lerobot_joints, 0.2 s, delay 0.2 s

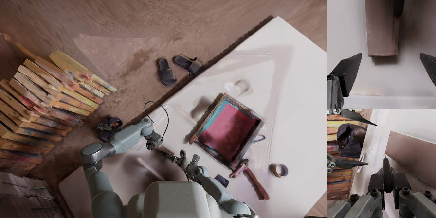R joints -66 66 -12 72 78 -13 -18, 367 29 67, 50 75 -43, 1 -50 -86, 10. L joints 12 -62 58 -66 13 4 61, 425 92 67, -12 -16 -98, -82 57 0, 76. Camera 53 22 1569, 39 1 -92, 0 -100 -1
{"right_j1.pos": -65.5, "right_j2.pos": 66.0, "right_j3.pos": -11.7, "right_j4.pos": 71.5, "right_j5.pos": 77.9, "right_j6.pos": -13.4, "right_j7.pos": -17.8, "right_grip.pos": 10, "left_j1.pos": 12.2, "left_j2.pos": -62.2, "left_j3.pos": 57.7, "left_j4.pos": -65.7, "left_j5.pos": 12.8, "left_j6.pos": 3.5, "left_j7.pos": 60.7, "left_grip.pos": 74}

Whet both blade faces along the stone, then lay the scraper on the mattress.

{"right_j1.pos": -64.2, "right_j2.pos": 66.0, "right_j3.pos": -15.5, "right_j4.pos": 73.6, "right_j5.pos": 69.4, "right_j6.pos": -9.4, "right_j7.pos": -13.9, "right_grip.pos": 0, "left_j1.pos": 9.8, "left_j2.pos": -53.7, "left_j3.pos": 56.5, "left_j4.pos": -75.7, "left_j5.pos": 11.5, "left_j6.pos": 4.0, "left_j7.pos": 63.8, "left_grip.pos": 75}
